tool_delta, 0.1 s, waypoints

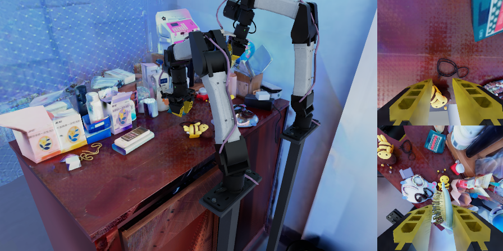R 191 326 1172, -27 96 0, -14 -4 99, 30. L -24 501 977, 8 100 1, 63 -6 78, 35. Camera 564, 0 50 87, 100 0 0

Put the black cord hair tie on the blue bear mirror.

R455543471472486456494 L511494504507505512494
